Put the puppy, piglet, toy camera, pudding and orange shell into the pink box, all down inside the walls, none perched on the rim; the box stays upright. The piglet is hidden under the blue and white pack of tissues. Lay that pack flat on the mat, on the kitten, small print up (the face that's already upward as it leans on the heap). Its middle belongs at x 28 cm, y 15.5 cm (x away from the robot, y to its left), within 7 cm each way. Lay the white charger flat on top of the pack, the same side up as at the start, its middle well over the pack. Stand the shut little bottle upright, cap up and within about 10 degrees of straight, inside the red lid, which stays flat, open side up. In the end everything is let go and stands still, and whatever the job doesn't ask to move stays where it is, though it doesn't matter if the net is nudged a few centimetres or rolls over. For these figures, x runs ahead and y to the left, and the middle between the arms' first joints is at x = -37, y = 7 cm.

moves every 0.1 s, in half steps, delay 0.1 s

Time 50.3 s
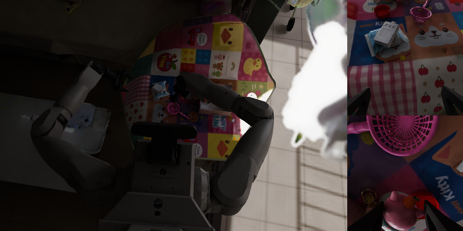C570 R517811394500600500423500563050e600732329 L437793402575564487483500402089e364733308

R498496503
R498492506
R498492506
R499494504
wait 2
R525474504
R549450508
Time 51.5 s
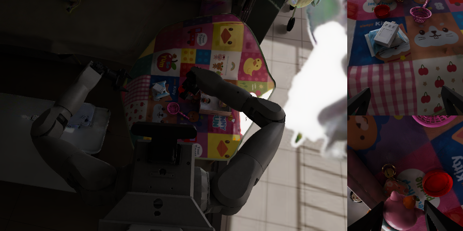C570 R534801397499600501418499557050e612726324 L437793402575564487483500402089e364733308

R642510507498478499490
R640504513498476499490
R640504519501478498490
R638504522501478498490e541492458
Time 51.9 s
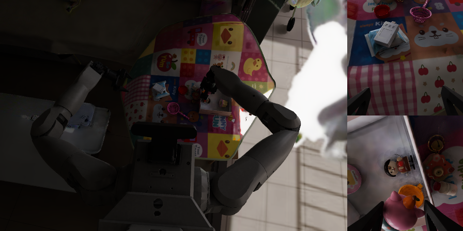C570 R560804398499600499409500541050e624723315 L437793402575564487483500402089e364733308

R607536516501486498490e522512469
R571572507500494500490
R530600488
R498602483496496499490
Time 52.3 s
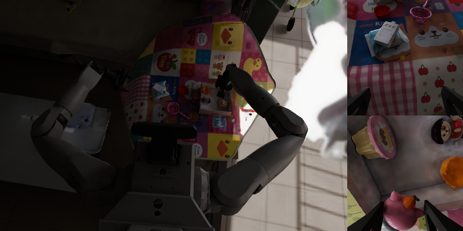C570 R581809404500600502406500535050e628724310 L437793402575564487483500402089e364733308

R487570494
R490546500
R496520502500498500514
R502510501500500500513
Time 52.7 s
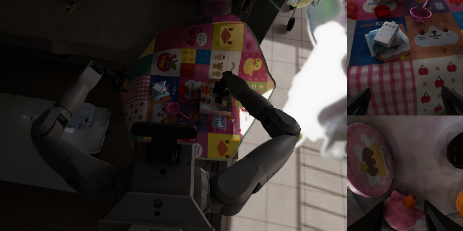C570 R579822402500600501405500532050e625729311 L437793402575564487483500402089e364733308

R498506496497500500512
R497504498
hold
hold
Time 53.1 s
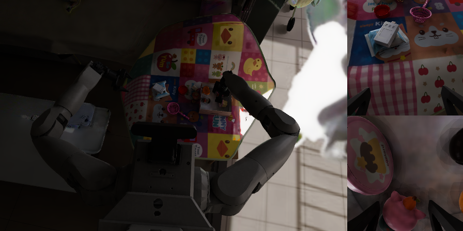C570 R579823402500600501406500533061e624729311 L437793402575564487483500402089e364733308

hold
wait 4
R501468498 L531506499499494504500
R503436500 L564514497498488509500
R512402491503504502500 L607520490499486512496
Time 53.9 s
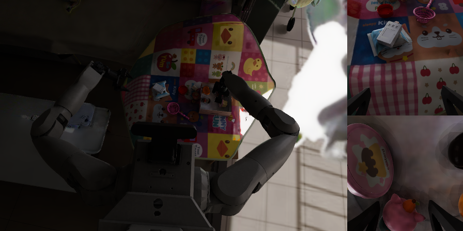C570 R578822400501600498405501532061e625728310 L439793403575566490487500401089e365734308

R536378490503512502500 L632528487499482514500
R558400474501534506507 L648532484498482516494
R568436462497552508507 L647532481496482515500e554554522
R577468444493558509509 L645530484496480515500e565560523
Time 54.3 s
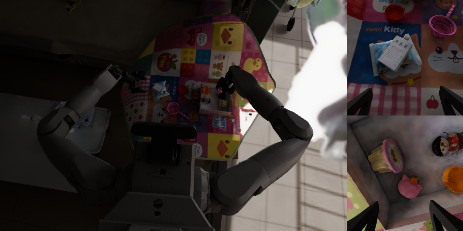C570 R583802397496600499411497546065e634720304 L463797402568574500502499400083e370738311

R584484429491558508506 L646532482496480515500
R587486428491560508509 L646536480496482515495
R588486427491560508506 L648528487497480513495
R587480431493560509508 L649528485497480513494
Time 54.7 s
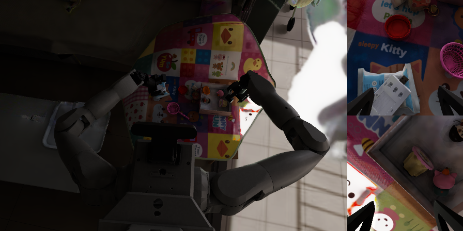C570 R597799384488599495437496578075e643716290 L489804401558581510519498402079e384749316

R584480431493558509506 L652528482496480515500
R587482431493558509509 L653530483496480515495
R586482430493560509506 L655532487498478516500e611488572
R573484440494550508506 L640528488496478515500e591442594
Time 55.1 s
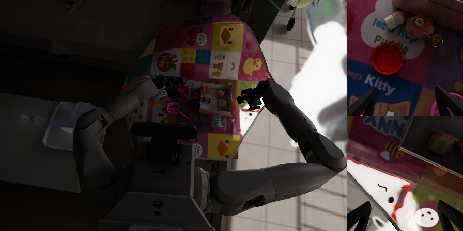C570 R612795371478597496474498596085e651710274 L514809399549586516533499405072e403757322

R560486453495538506500 L624520491496480518500e587420604
R533492478499520502500 L578498518502484514500e562434579
R508496493500506500500 L545486523504490511500e542452553
R496496502 L522484514
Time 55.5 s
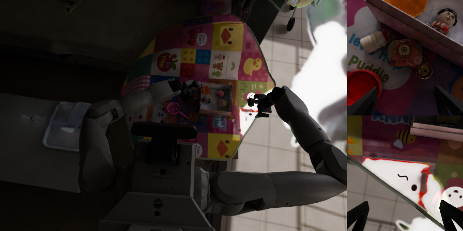C570 R623794363474597498496501600089e654705263 L530814397540590518542500409071e414751333

R496496502 L506492505
R498496503 L491508498
R499496504 L491510498
L493506499
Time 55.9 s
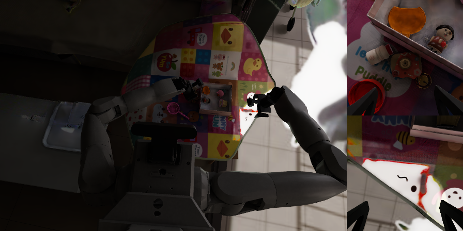C570 R622793363474597498496501600089e654705263 L533811398540589520541501409071e417748336

L492504501
L492504501
L494504501
hold
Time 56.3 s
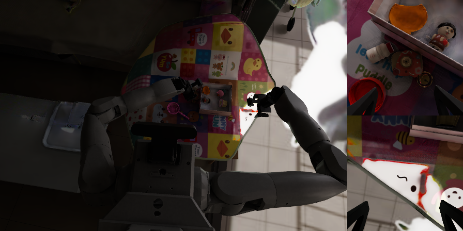C570 R622793363474597499496500600089e654705263 L532812398540590520542501409071e417748336

hold
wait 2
L510522500
L520544500
L526556503
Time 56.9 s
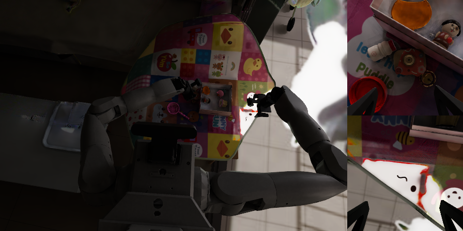C570 R622793363474597499496500600089e654705263 L531814399539590520543502410071e417748336

L537552498e539492515
L533532503e531482522
L521520509
L513506516
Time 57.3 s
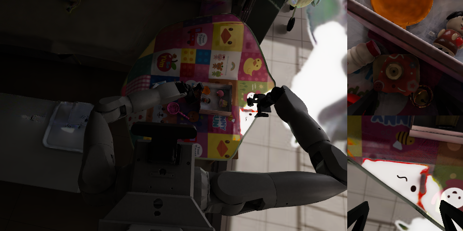C570 R622793363474597499496500600089e654705263 L536825398539590517542500409071e423748337

L512506507
L506502505501500498460e503488510
L509498502502502497460e503486510
L508494499501502498460
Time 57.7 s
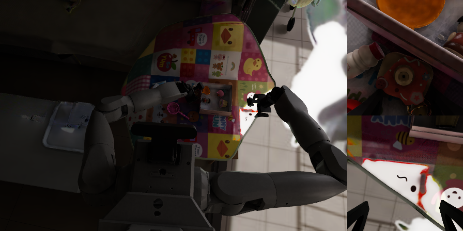C570 R622793363474597499496500600089e654705263 L536827400539590519543501410047e424748338

L508492499501500498463
L507496498500500500479
L507498498498500499483
L506498499500500500483
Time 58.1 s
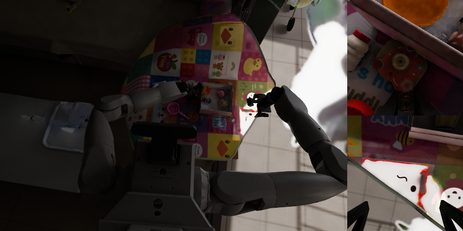C570 R622793363474597499496500600089e654705263 L537826400539590520543501410018e424746339

L507498498501502498483
L498472496
L489446494
L481426492
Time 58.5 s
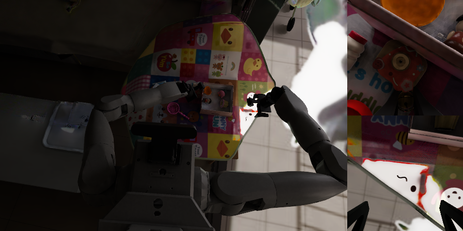C570 R622793363474597499496500600089e654705263 L538824398540590519541501409018e423746339

L468414505
L469444514e465460516
L479480511e483472512
L487500510
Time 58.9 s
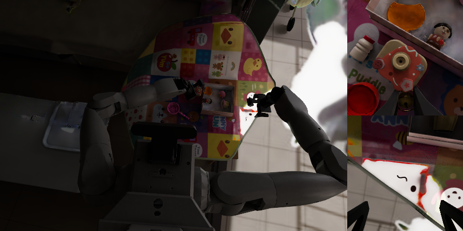C570 R622793363474597499496500600089e654705263 L535811397541590518541499409018e417741340

L496500505
L495502503
L496500505
L496500505
L498500503
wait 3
L507462495
L515424491
L534388476
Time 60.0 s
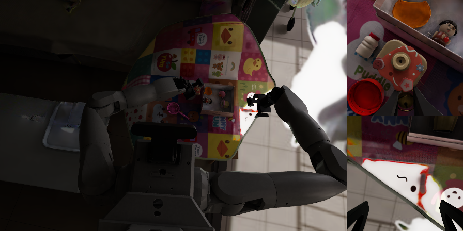C570 R622793363474597499496500600089e654705263 L534809397539590519542501409018e417738342

L543368478e506398551
L551386474501522508490e531358568
L558404469502542517490e560338573
L576418455500560523490e595330570
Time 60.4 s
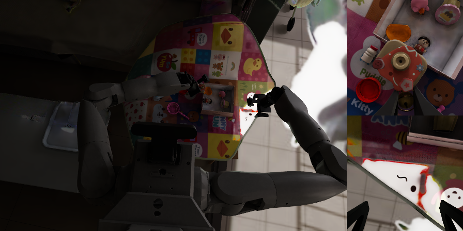C570 R622793363474597499496500600089e654705263 L540792393539591517538501408018e418726348

L593418443498572529490e627324564
L594432442500582533490e650326555
L594444445502586537490e666342539
L585486453501572531490e651406522
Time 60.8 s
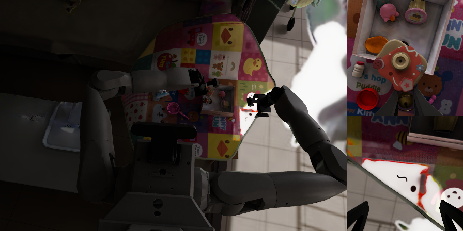C570 R622793363474597499496500600089e654705263 L550785385533594504510500401018e430709355

L576528455502556527490e632468507
L550576468502534517490e592536493
L527616473498516509490e551586484
L504630478495504503490
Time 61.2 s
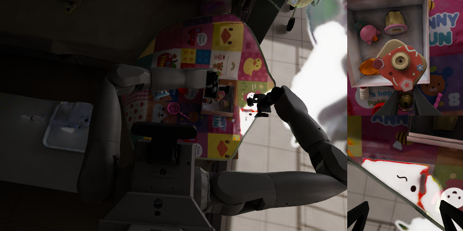C570 R622793363474597499496500600089e654705263 L562789381522598499481503402018e448703357

L490624490
L495606496e508598471
L508586499e512600466
L511572489e510588467
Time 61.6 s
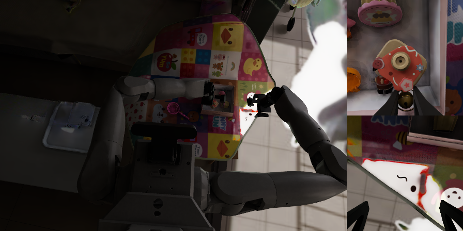C570 R622793363474597499496500600089e654705263 L560812381520598498480502402018e451720353

L501568486
L496544482496498502515
L503512490497500500515e502518491
L504496498500500500514
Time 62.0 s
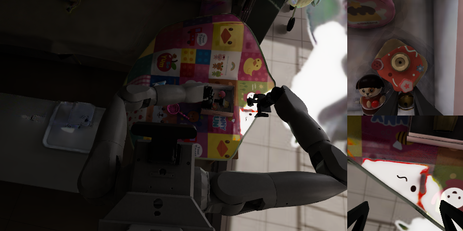C570 R622793363474597499496500600089e654705263 L560822379521598497480501402024e452731349

hold
L497504495
L497506495
hold
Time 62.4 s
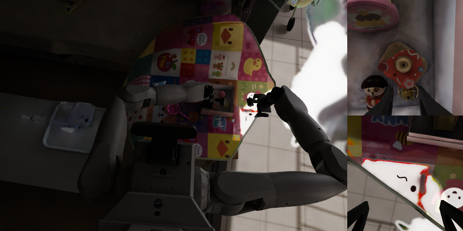C570 R622793363474597499496500600089e654705263 L561821380521598497480501402031e453732348

hold
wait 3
L500472500
L500444500
L502404501
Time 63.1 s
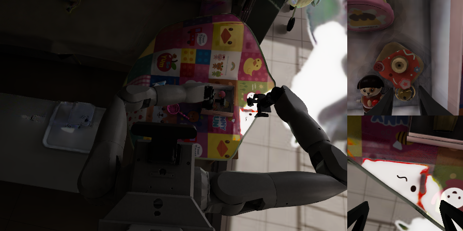C570 R622793363474597499496500600089e654705263 L561820378520598496480500402031e452731349

L499374517e471460518
L483382548e468458518
L467412571
L443478595500498503509
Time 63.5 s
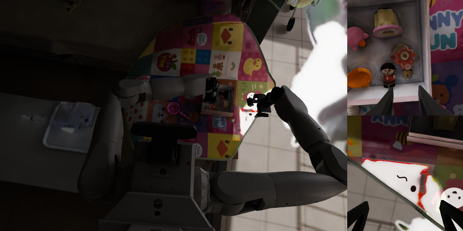C570 R622793363474597499496500600089e654705263 L561797381522598496480500402031e448724352

L439508620503496500509
L438540621503496502511e499522492
L439552610502496501507e511540486
L451570591500496500509
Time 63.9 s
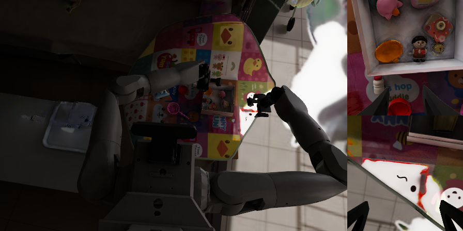C570 R622793363474597499496500600089e654705263 L550798403521598498481502402043e447721353

L455582579499498502507
L476572557499500502507e553550475
L491558541e554550474
L504538511
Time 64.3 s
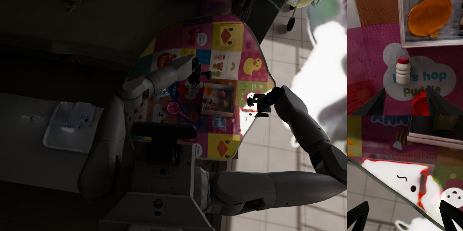C570 R622793363474597499496500600089e654705263 L540811420520598499484502401052e452728350

L505520497
L507500495
L504494501
L502494504
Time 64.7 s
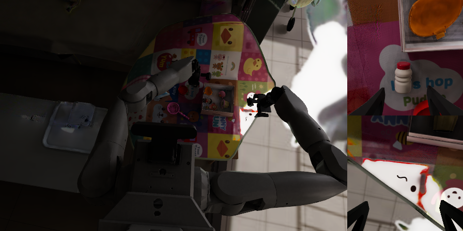C570 R622793363474597499496500600089e654705263 L540817420520598497484500401053e456732347

L502494504
L502496501
hold
hold
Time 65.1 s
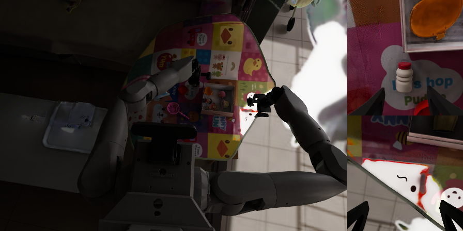C570 R622793363474597499496500600089e654705263 L541816420520598497484500401053e457732348

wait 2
L507522501
L513544500500504500500
L515546497
L514546486
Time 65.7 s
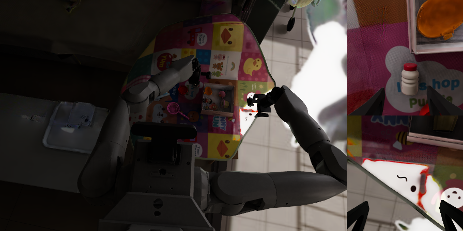C570 R622793363474597499496500600089e654705263 L541819422521598497483501402053e460733347

L509532489e522528482
L501520498e514522486
L501512496498498499460
L498512493499500502460
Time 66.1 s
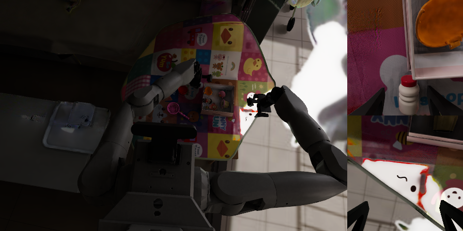C570 R622793363474597499496500600089e654705263 L543824421521598498482501402046e465737344

L500504497500500500460
L500502497500500500477
L500502497500500500478
L498502499500500500478
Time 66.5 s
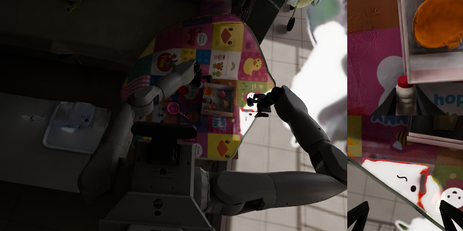C570 R622793363474597499496500600089e654705263 L543824420521598497481501402023e465737343

hold
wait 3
L498494506500510500490
L494490511500520500490
L486482522502536501490
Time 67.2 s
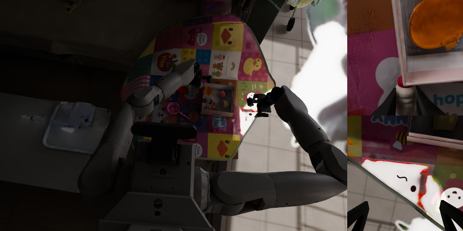C570 R622793363474597499496500600089e654705263 L543824420521598496477501403023e466737343

L486472527503548502490
L492468517504554501490
L499470502504556501490
L494484478504558501490e475502506
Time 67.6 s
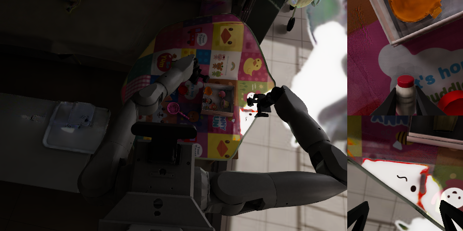C570 R622793363474597499496500600089e654705263 L539820423517598491446502416023e470733344

L488492467503558502490e454512507
L488506447498558499490
L471514449502556504490
L474508452502554501490
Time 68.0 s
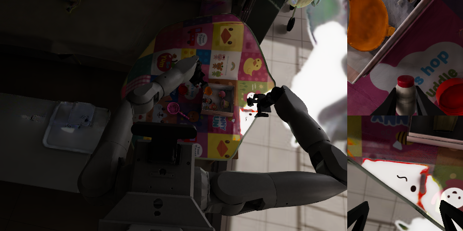C570 R622793363474597499496500600089e654705263 L540818415512598487416503445023e464733346

L480500454502556501490e449514500
L483498454503558502490e457518497
L490500449501556498490
L484512449502554501490
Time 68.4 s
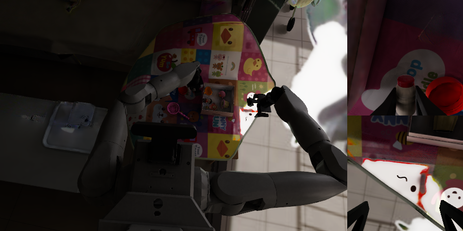C570 R622793363474597499496500600089e654705263 L537818406504599486402502482023e454735346

L481514460502552501490
L487512475502536501490e485520490
L492514484502522501490e493526487
L499522489498508499490
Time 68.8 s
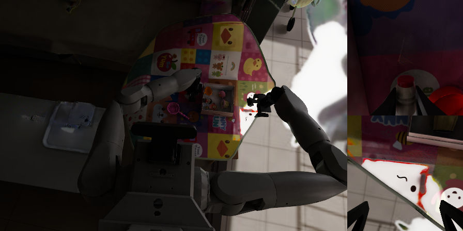C570 R622793363474597499496500600089e654705263 L534821399499599487401501513023e449737346

L493536487
L496526492499500502517
L497508500500502500517
L497504500500502500515
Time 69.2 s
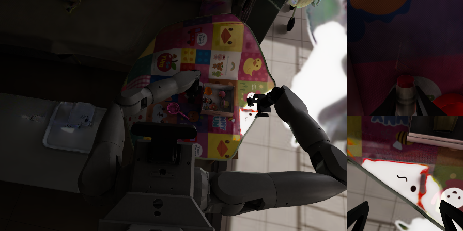C570 R622793363474597499496500600089e654705263 L533824398499599487401501515030e449740345

hold
hold
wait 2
L500500500511500499500
L500500503522500497500
